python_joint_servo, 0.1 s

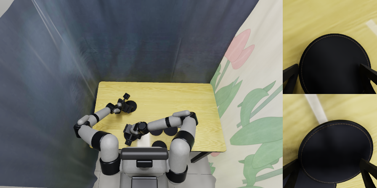R joints -57 19 -99 -110 -36 25 -58, 259 85 19, 5 11 -99, 36 92 12, 89. L joints -44 43 -68 -83 61 19 -5, 503 130 17, 47 -45 -76, -60 -79 9, 90. Camera -124 1 1249, 51 1 -86, 0 -100 -1
right.servo_j([-0.988, 0.340, -1.729, -1.913, -0.626, 0.439, -1.017])
right.gripper.move(0.089)
left.servo_j([-0.769, 0.750, -1.187, -1.446, 1.060, 0.330, -0.088])
left.gripper.move(0.090)

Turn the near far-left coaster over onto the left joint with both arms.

right.servo_j([-0.967, 0.270, -1.692, -1.852, -0.608, 0.430, -1.051])
right.gripper.move(0.090)
left.gripper.move(0.089)
